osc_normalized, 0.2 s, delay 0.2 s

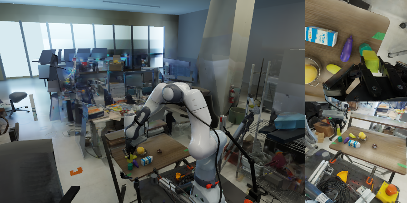R 497 280 87, -1 5 -100, -45 89 5, 30. Camera -659 631 920, 86 -40 -31, -42 -91 0

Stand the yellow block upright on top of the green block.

[-0.001, -0.002, -0.002, 0.000, 0.000, 0.000, 1.00]
